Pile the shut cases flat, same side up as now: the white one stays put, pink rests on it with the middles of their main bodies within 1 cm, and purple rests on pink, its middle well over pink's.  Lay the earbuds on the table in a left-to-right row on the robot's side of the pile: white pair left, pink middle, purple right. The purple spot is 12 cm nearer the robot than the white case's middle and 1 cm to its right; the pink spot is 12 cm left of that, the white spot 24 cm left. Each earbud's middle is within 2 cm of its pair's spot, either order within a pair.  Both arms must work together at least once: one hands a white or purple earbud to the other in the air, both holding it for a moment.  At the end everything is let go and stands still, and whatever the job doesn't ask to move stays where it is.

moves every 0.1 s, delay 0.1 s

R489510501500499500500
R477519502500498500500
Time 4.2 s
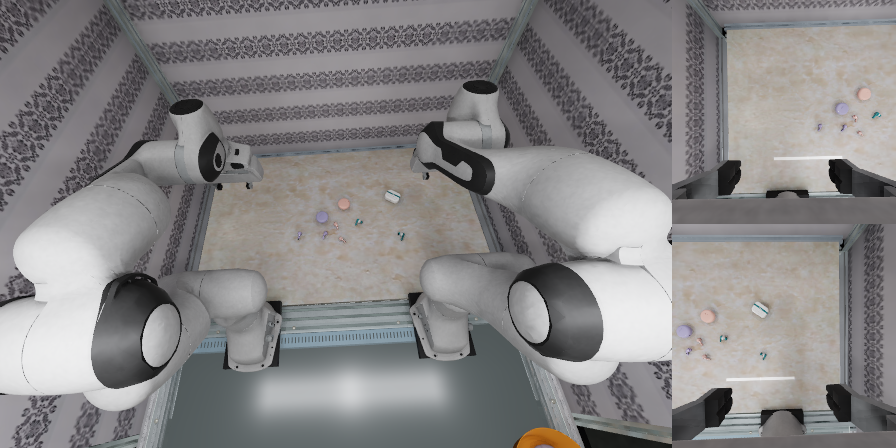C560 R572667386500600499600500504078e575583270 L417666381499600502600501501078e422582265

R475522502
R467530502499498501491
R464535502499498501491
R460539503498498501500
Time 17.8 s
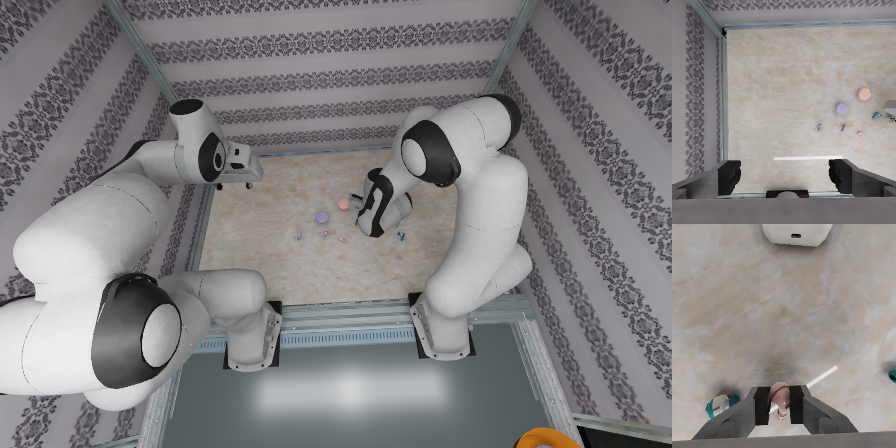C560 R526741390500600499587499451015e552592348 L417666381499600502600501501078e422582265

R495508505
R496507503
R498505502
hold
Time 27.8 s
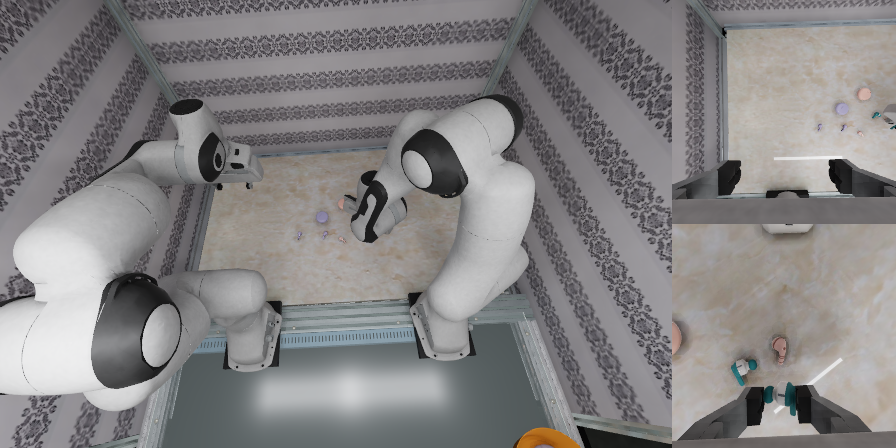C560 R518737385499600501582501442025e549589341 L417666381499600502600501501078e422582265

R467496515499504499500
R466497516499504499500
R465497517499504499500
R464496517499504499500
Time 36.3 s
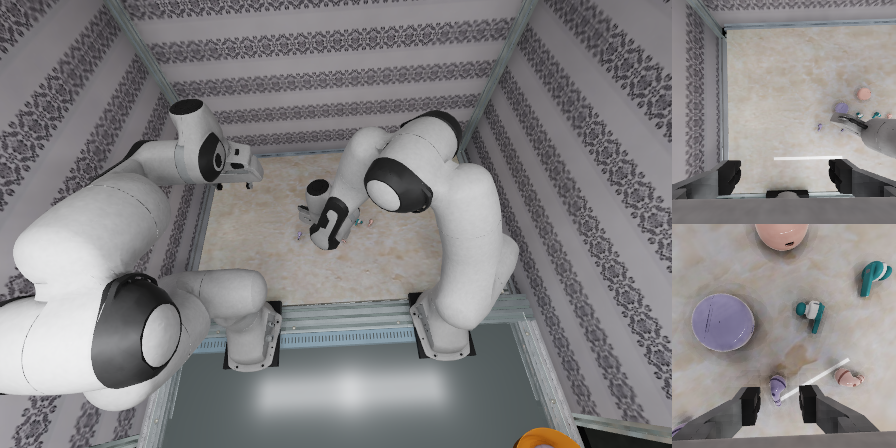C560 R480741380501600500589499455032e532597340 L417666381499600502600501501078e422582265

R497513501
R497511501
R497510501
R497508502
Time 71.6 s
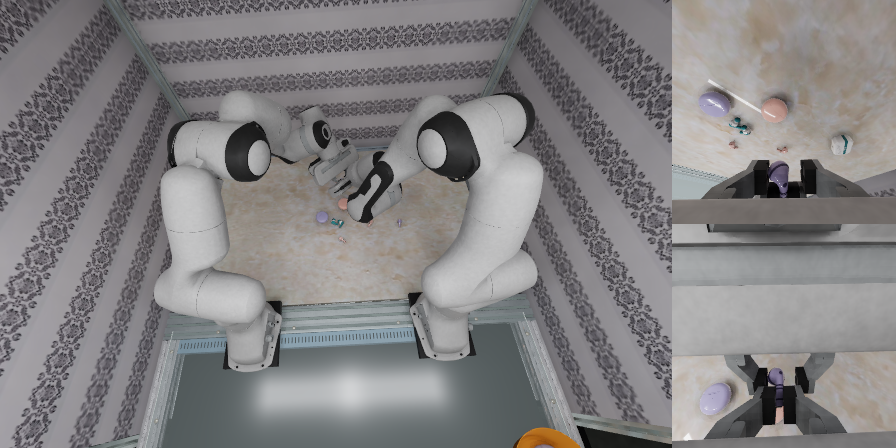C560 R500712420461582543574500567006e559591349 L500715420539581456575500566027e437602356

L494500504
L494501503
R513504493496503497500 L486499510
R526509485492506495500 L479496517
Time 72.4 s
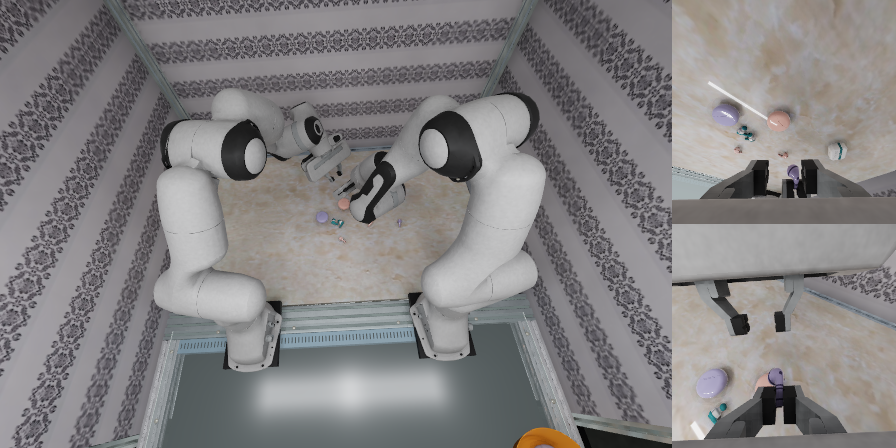C560 R506716416467587537577501564006e560590348 L492713425539583460573499569030e435600355

R548509471487512492500 L455502495509502509505
R548509470486512492500 L452504490511502510505
R546509470487512492500 L453505486512502510500
R546509470487512492500 L452505484512503511500
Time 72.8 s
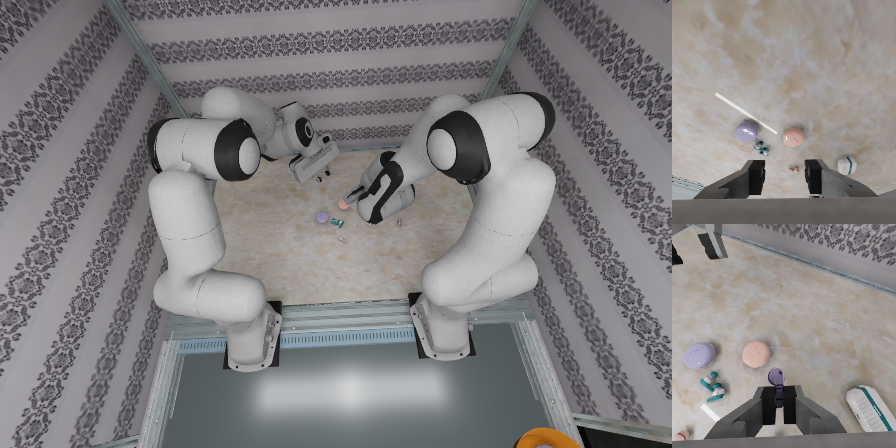C560 R518720410478593528583503556006e562587344 L479713425532588466572500569035e433596351

R547510470487513492500 L452505483512503511500
R545510471487512492500 L453505484512502511500
R544510470486512492500 L453505485513502511508
R542510470486512492500 L453505485513502511508
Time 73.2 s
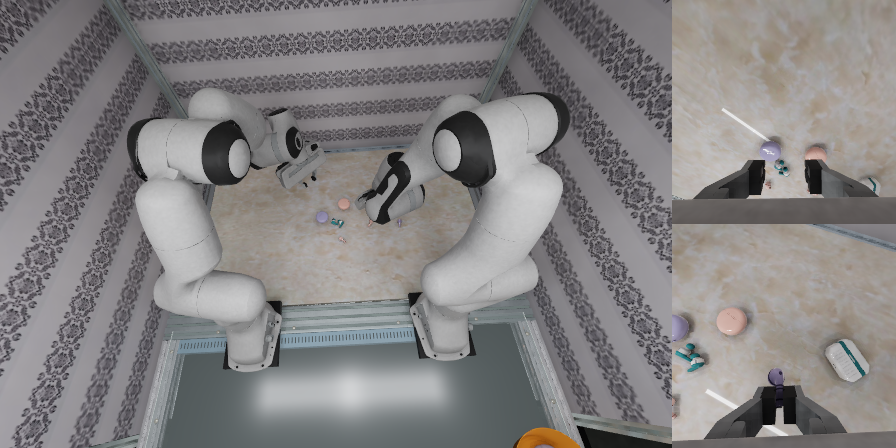C560 R531725403488598517588502547006e564585341 L465715420523594475572500569036e430590344

R541509470487512493500 L455504486512503511505
R534509474489511494500 L455504486512503511500
R528509477491509495500 L455503486512502511500
R523509480493508495500 L457503487512502510500
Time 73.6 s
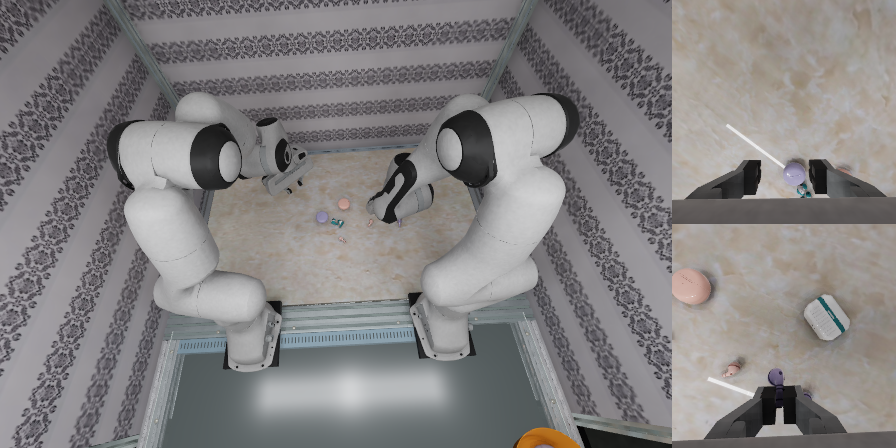C560 R543729397496600505592501538006e566584340 L451717416513598486573500568042e428586338

R514506485495505497500 L471502490508501508500
R508507490497503498500 L476501492507501507506
R504509493 L481501494507500506506
R503511494 L481501496507500506505
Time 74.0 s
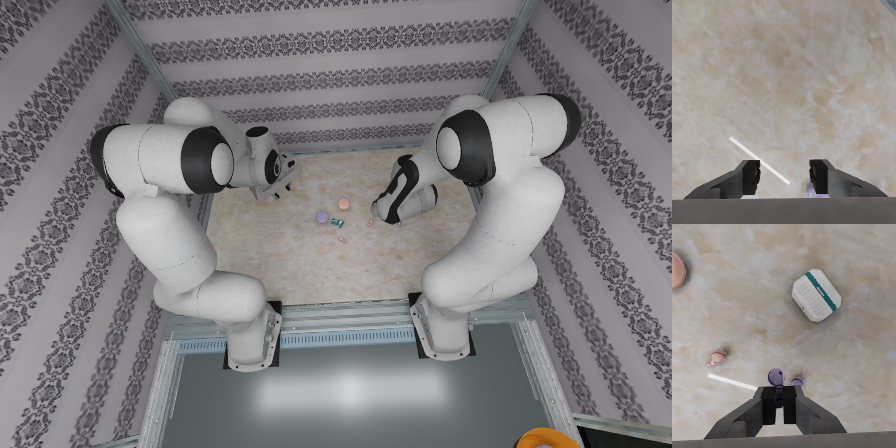C560 R547731394499600501594501534006e566584340 L440718412506600494574500567045e426584334

R502512495 L483501496507500506500
R502515496 L490501498505500505500
R501516497 L497500501503500503500
R501516499 L502499502502500502500
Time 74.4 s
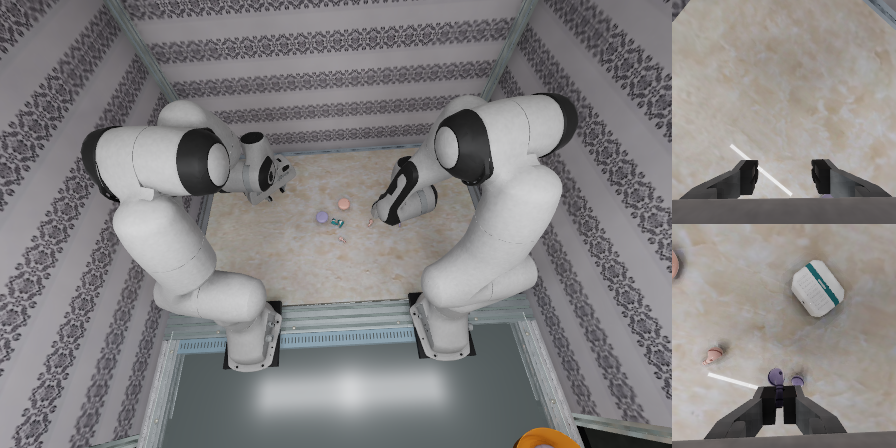C560 R547733393499600500594501534006e565585341 L434718410502600498574500568047e425583332

R501517499 L504499504
R501517500 L504499504
R500514501 L504500504
R500513501 L504500503
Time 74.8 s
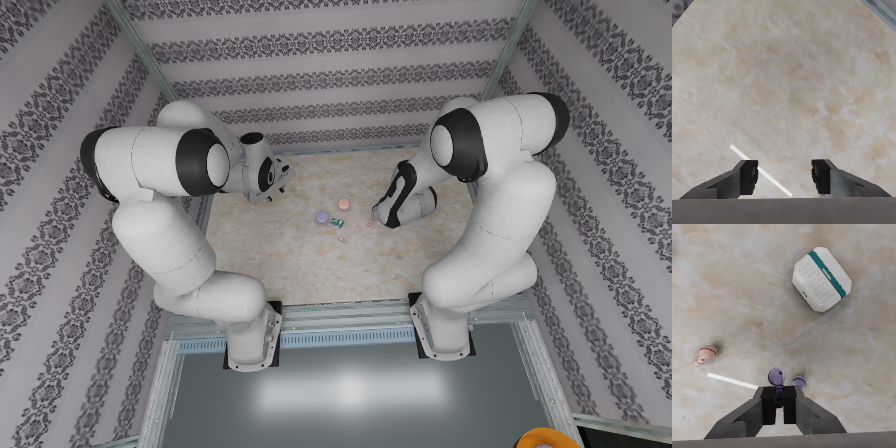C560 R548736392499600500594501533006e564586344 L434718410501600499574500568047e425583332

R500513502 L502500503
R500511502 L500501502
R501509502 L499501502
R500507503 L499501502
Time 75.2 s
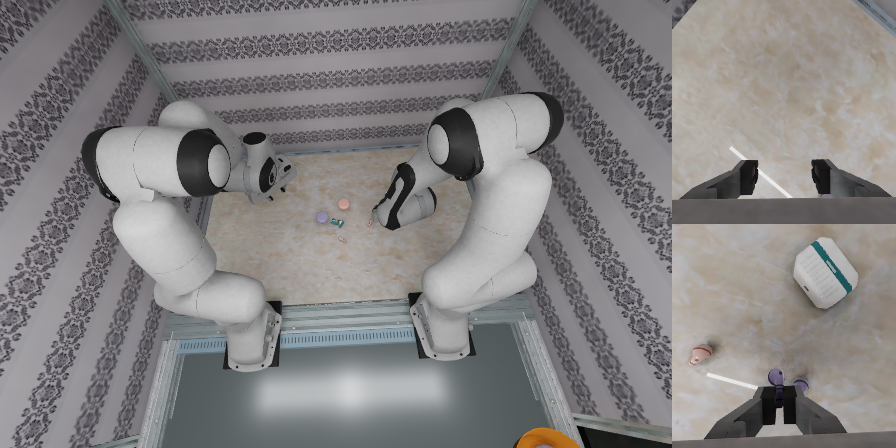C560 R548737392499600499594501533006e564588346 L435718410500600500574500568047e426583332

R500506503
R500506503
R500506502
R500506502
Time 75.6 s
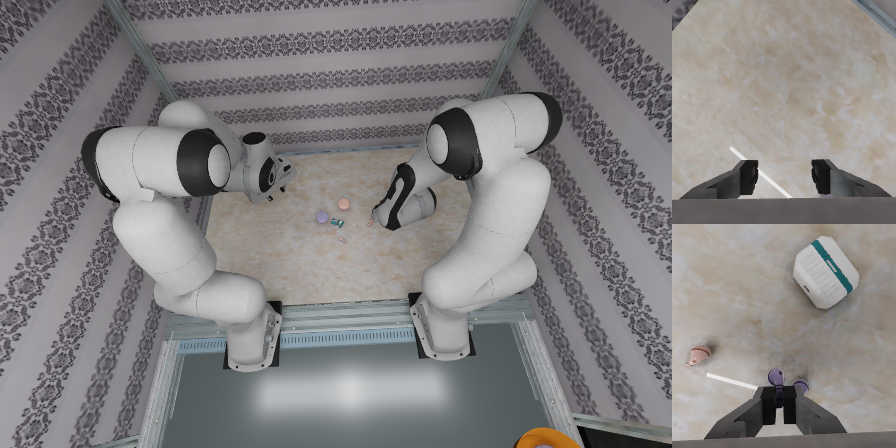C560 R548738392500600500594500533006e564588347 L435718410500600500574500568047e426583332

R500505501
R500503501
hold
hold
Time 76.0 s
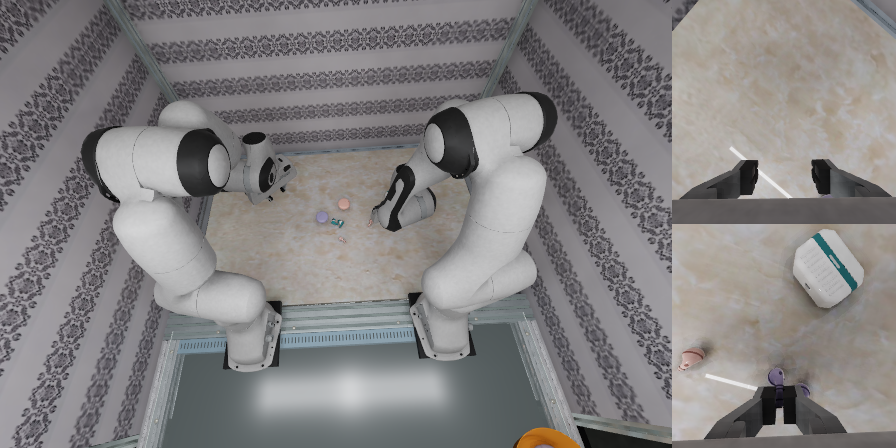C560 R548739392500600500594500533006e563589348 L435718410500600500574500568047e426583332

R500498500
R500498500
R500498500
R500498500
R500498499
R500498499
R500498499
R500498499500500500514
R500498499500500500507
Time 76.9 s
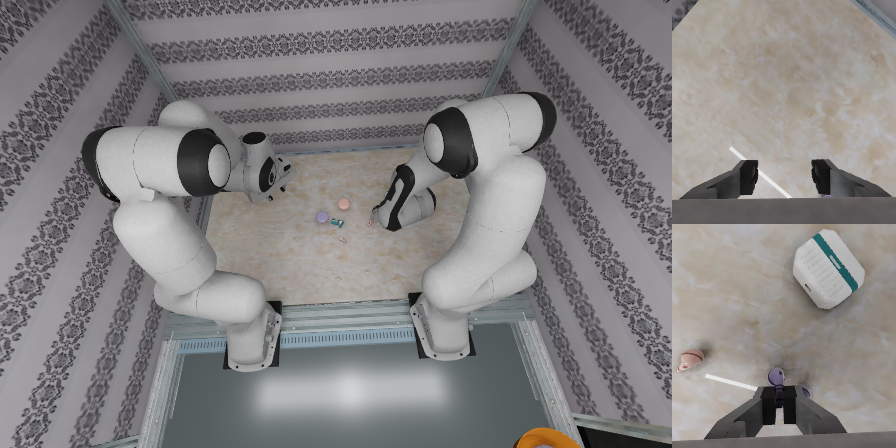C560 R548740393500600500594500533008e563589349 L435718410500600500574500568047e426583332

R500498499
R500498499500500500495
R500498499500500500505
R500498499
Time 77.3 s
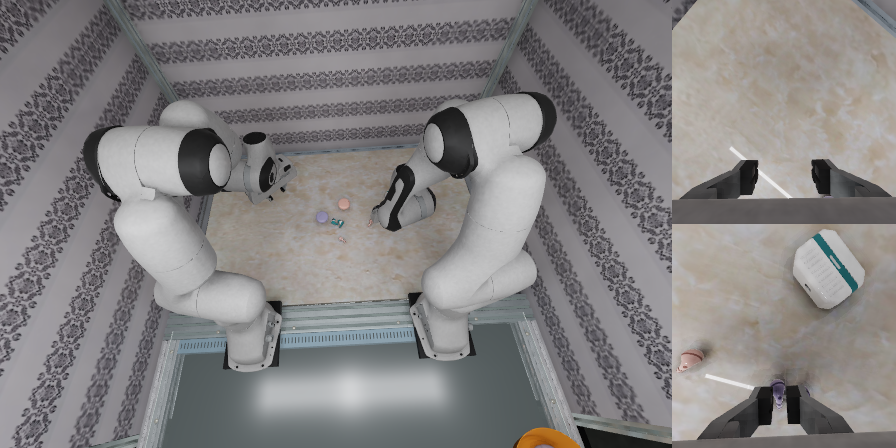C560 R548740393500600500594500533011e563589349 L435718411500600500574500568047e426583332

R500498499
hold
R495490497500499500500
R491481495500497500500
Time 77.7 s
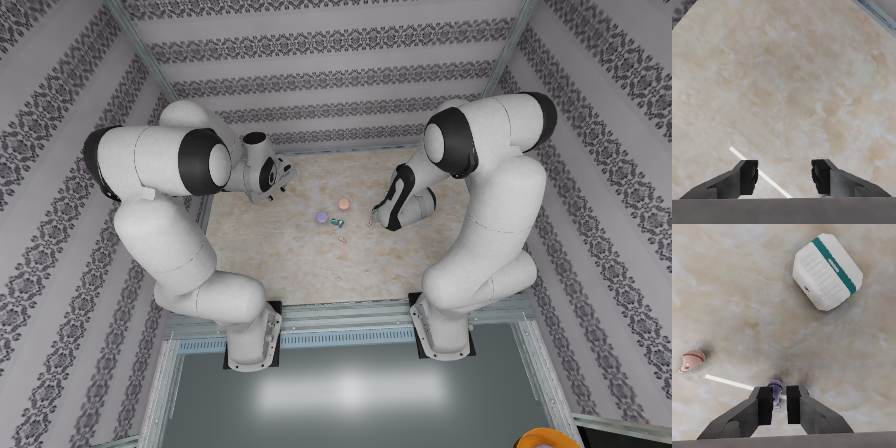C560 R548739393500600500594500533011e563589348 L435718411500600500574500568047e426583332

R477483489500493500507
R465487485499489499507
R457494481499487499505
R453499479499486499506
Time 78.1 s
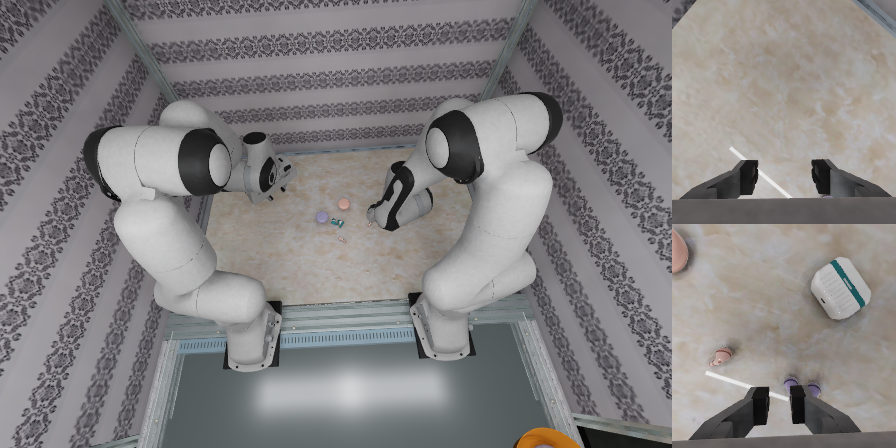C560 R541735391500600501592500540017e562587344 L435718411500600500574500567047e426583332

R453503480499486500506
R455504481499486500500
R469504488499490500500
R468505490499490500506
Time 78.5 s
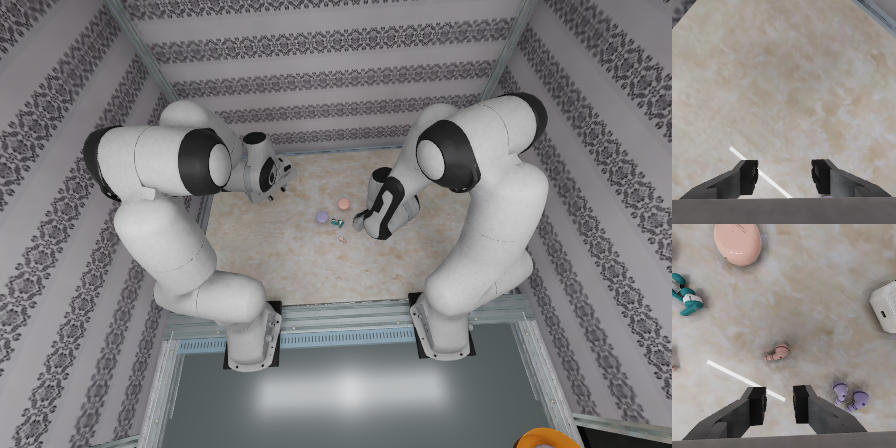C560 R527735385500600501585500552022e556586341 L435718411500600500574500567047e426583332

R464506491499488500506
R457507490499487499500
R465508493498490499500
R462510492498490499506
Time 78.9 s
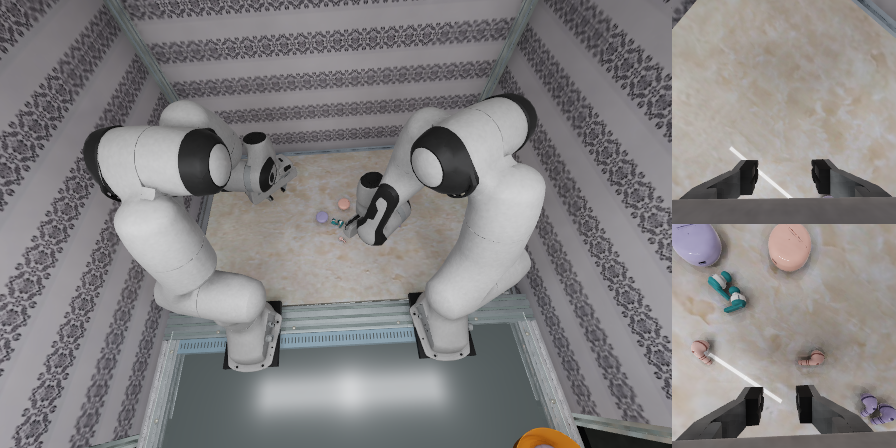C560 R518734381500600502578499562027e553586339 L435718411500600500574500567047e426583332

R463511493498489499506
R462513493498489499500
R464513493498490499500
R474513496498494499500
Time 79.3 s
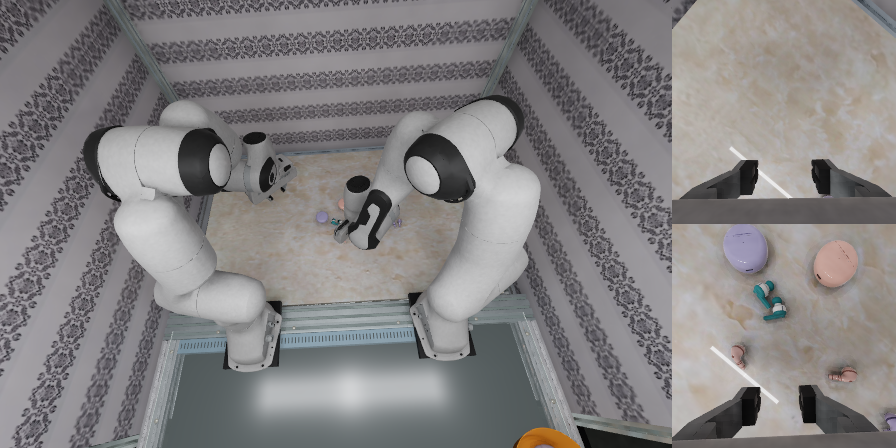C560 R508734377500600502571499570032e549587338 L435718411500600500574500568047e426583332

R478513498498495499500
R482512499498495499500
R482512499498495500500
R482511498498496500500
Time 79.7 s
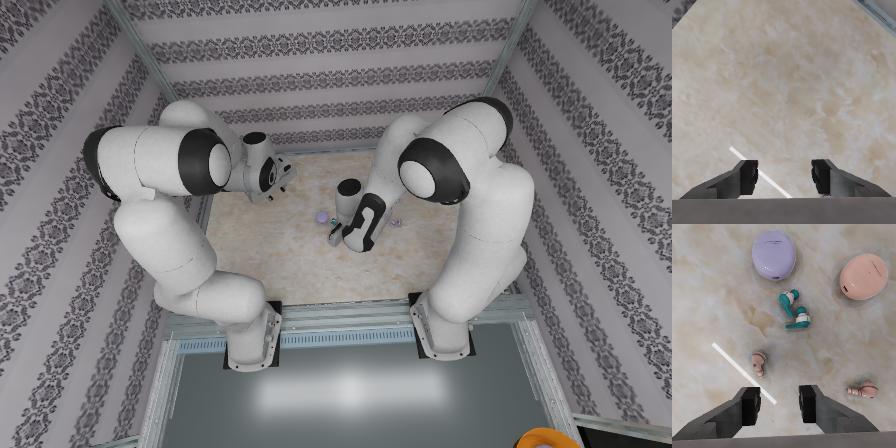C560 R502734375500600502567499574032e546588338 L435718411500600500574500568047e426583332

R484511498498496499500
R485511499498496499500
R485511499498496499500
R485511499498496499500
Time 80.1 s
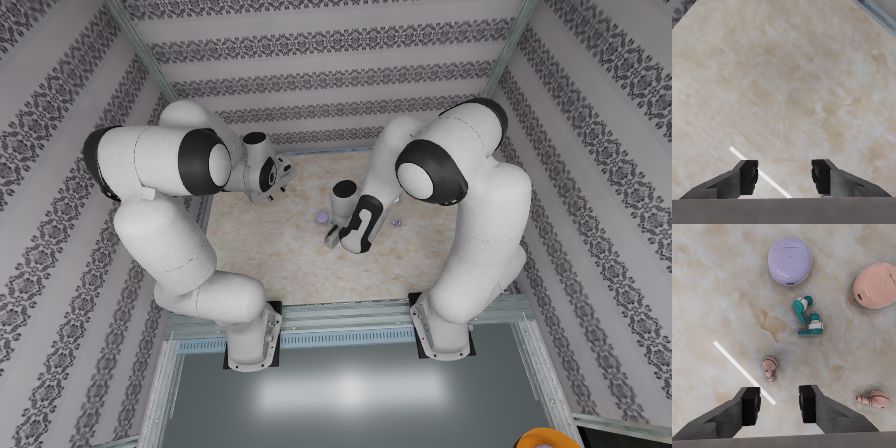C560 R499734374500600502564499577032e545588338 L435718411500600500574500568047e426583332

R487511499498497499500
R490511500
R493511501
R494510502
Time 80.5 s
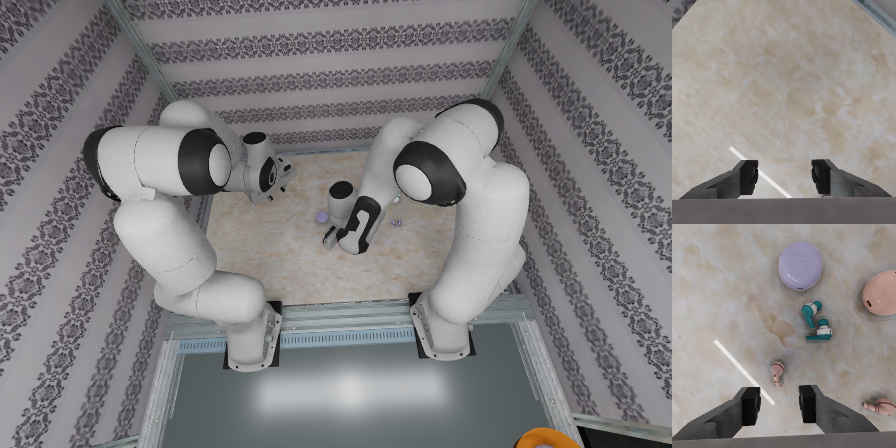C560 R497735373500600502562499578032e544589338 L435718411500600500574500568047e426583332

R495510502
R495509502
R496507501
R498504501
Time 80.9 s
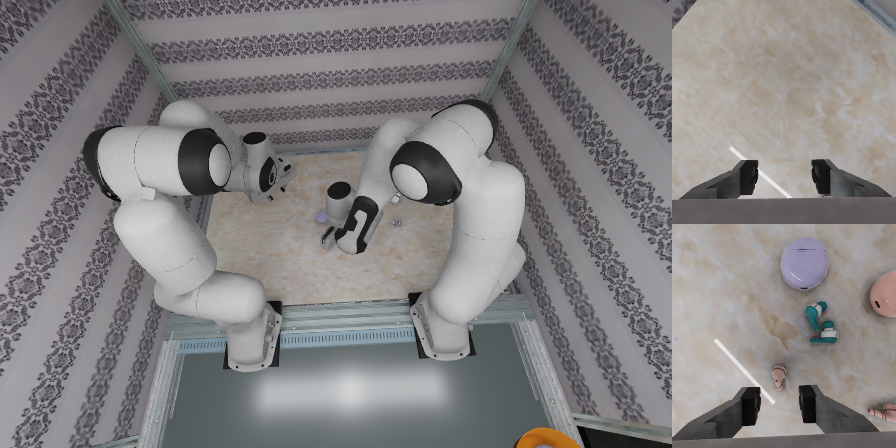C560 R496737374501600500562499578032e543590339 L435718411500600500574500568047e426583332

hold
R501499501
R502497501
R502497500
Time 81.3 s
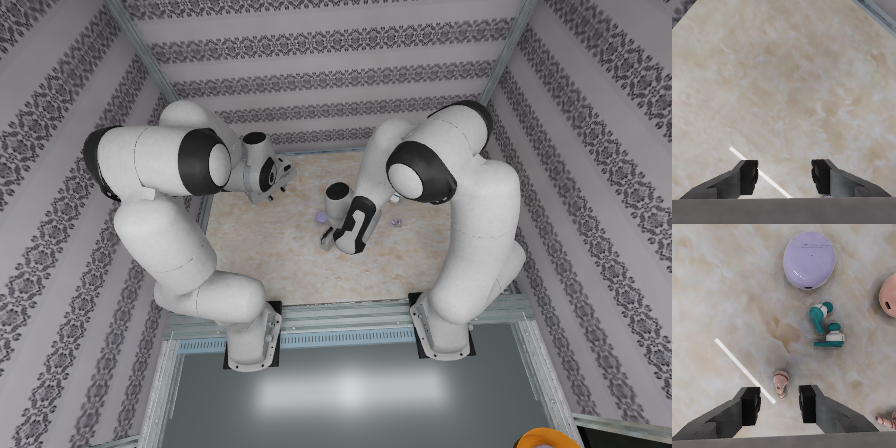C560 R495738374501600500562500578032e542591341 L435718411500600500574500568047e426583332

R502497500
R502497500
R502497499
R501497499
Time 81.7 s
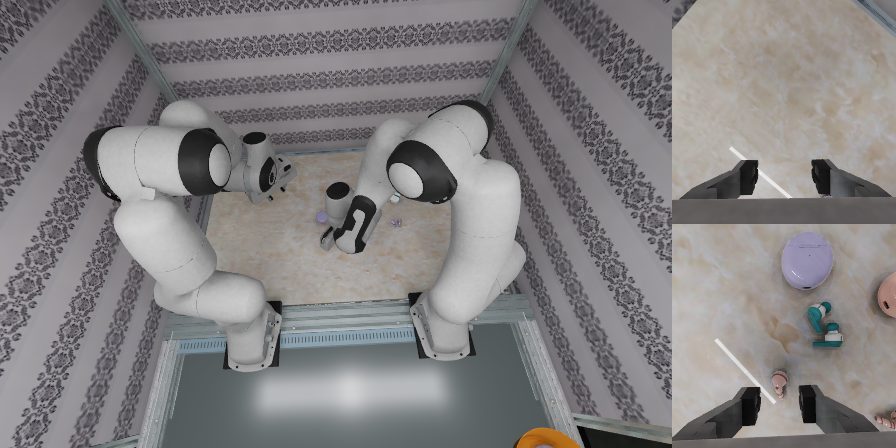C560 R495738374501600500562500578032e542591341 L435718411500600500574500568047e426583332

R501497499
R501497499
R501503500
R501508500
R501512500
R501515500500499500500
R501515500
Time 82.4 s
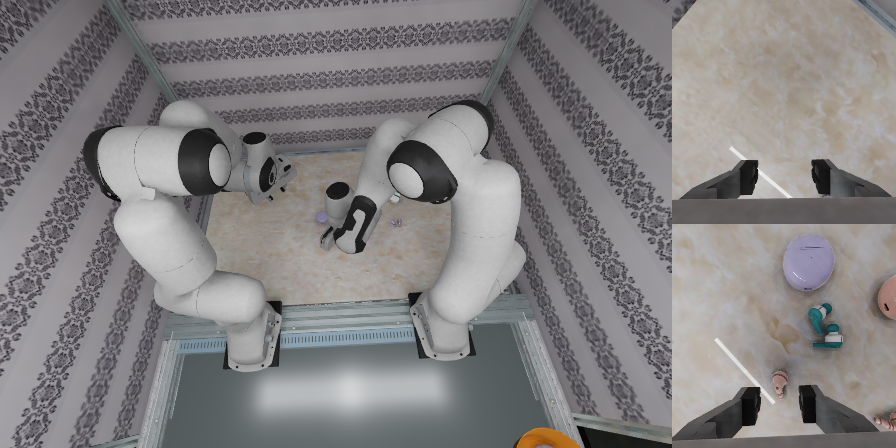C560 R495738374501600500561500579032e542591341 L435718411500600500574500568047e426583332

R500517501
R499518501
R499519502
R498517502
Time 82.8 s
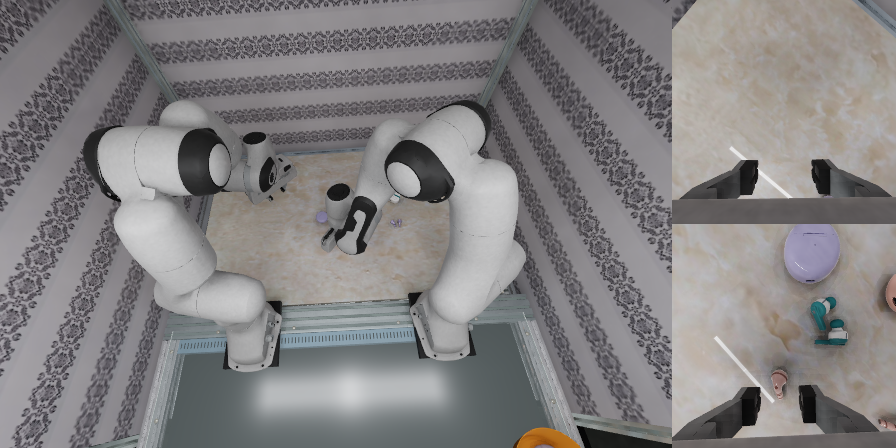C560 R496740373501600499561500580032e541592342 L435718411500600500574500568047e426583332

R498516502
R497514502
R496513502
R496511503
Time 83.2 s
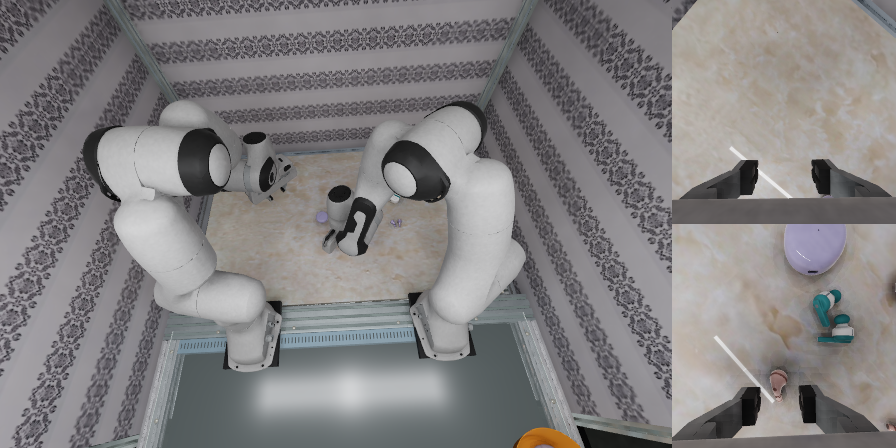C560 R496742373501600499560500580032e540593343 L435718411500600500574500568047e426583332

R496511503501501501495
R496510503501501501495
R496510503501501501494
R497510503501501501494
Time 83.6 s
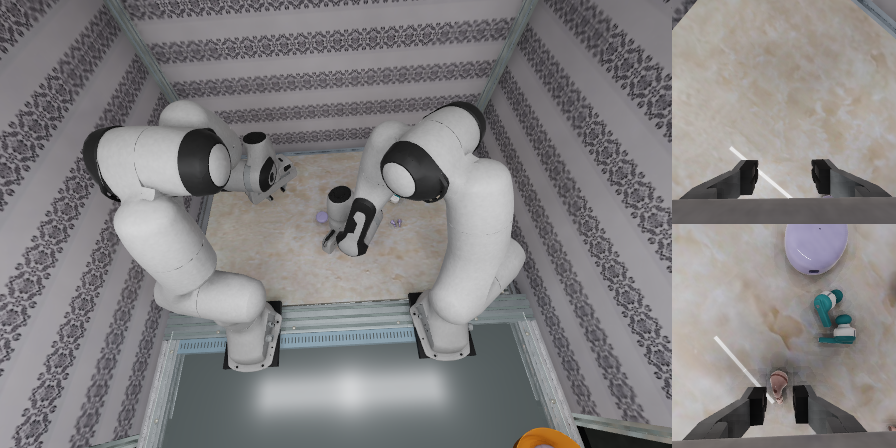C560 R496742373501600499560500580023e540594343 L435718411500600500574500568047e426583332

R497508502501501500494
R498504501500501500494
R499503500500501500494
R499501500500501500495
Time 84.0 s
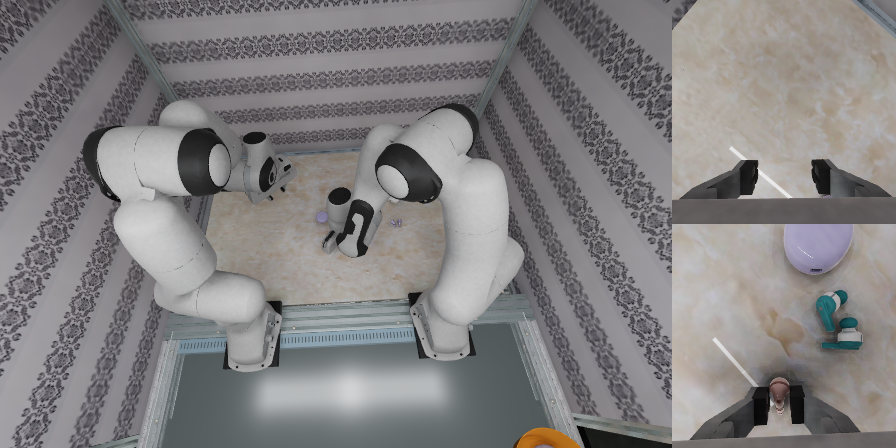C560 R495744374500600500561500579016e538595344 L435718411500600500574500568047e426583332

R500501499500501500495
R500501499500500500495
R501501499500500500495
R501501499500500500507
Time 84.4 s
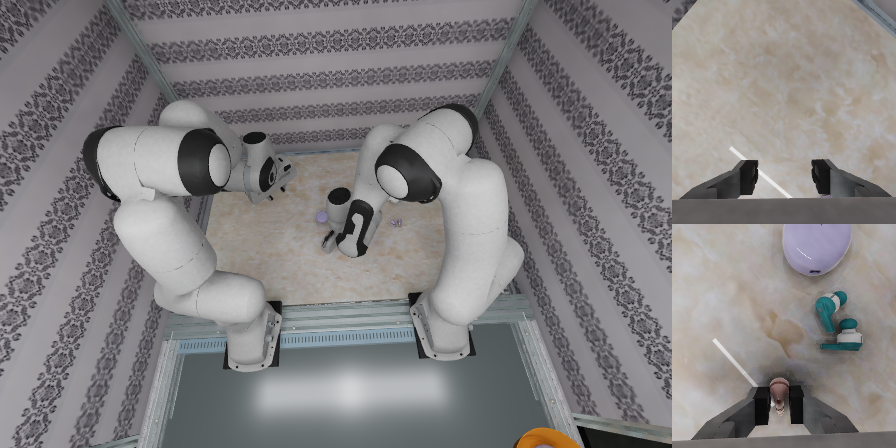C560 R495744374500600500561500579015e538596344 L435718411500600500574500568047e426583332

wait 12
R503495497
R505489495
R505477496
R506466497
R517463506499493500500
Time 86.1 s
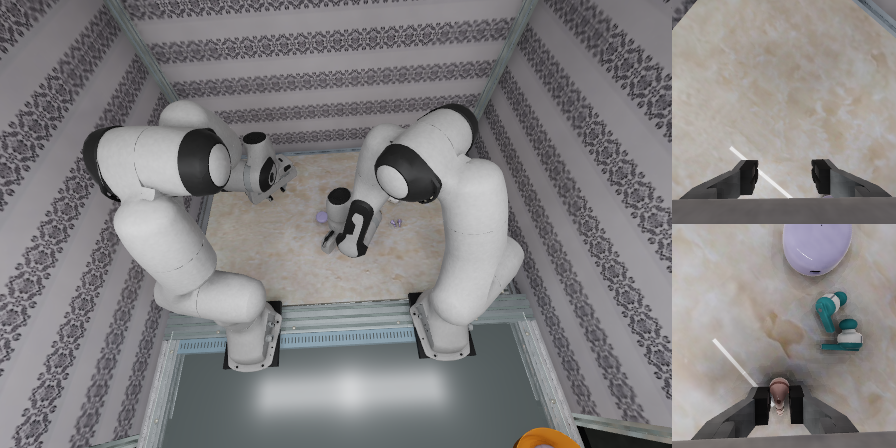C560 R495744374500600500561500579015e539595344 L435718411500600500574500568047e426583332

R529463515500486499500
R542468523500480499500
R549475527500477499500
R541481519500481499500
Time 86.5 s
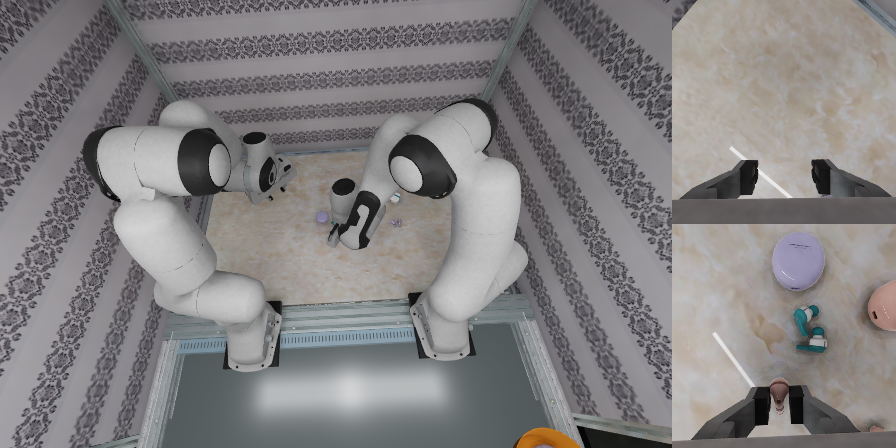C560 R500738380500600500551500586015e545592344 L435718411500600500574500568047e426583332

R539483517500481499500
R537484516500480499500
R532484513500481499500
R531487513500483499500
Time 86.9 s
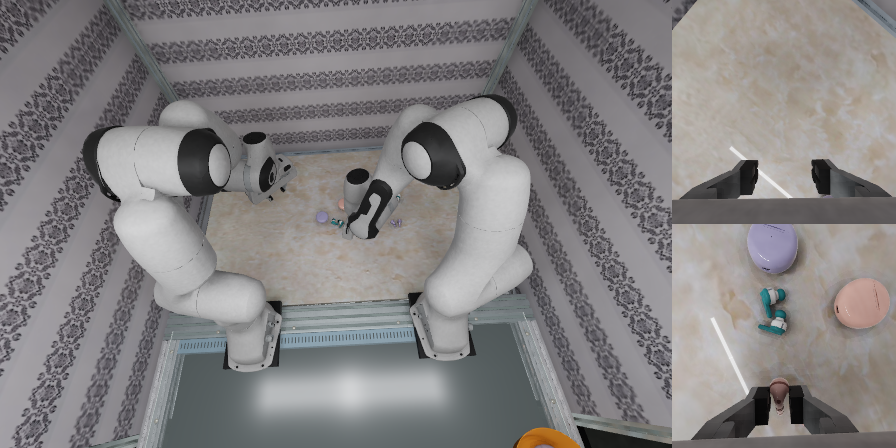C560 R510738388499600500534500594015e552591347 L435718411500600500574500568047e426583332

R528491511500485499500
R520492506500488499500
R513497502500492499500
R507502498499495499500
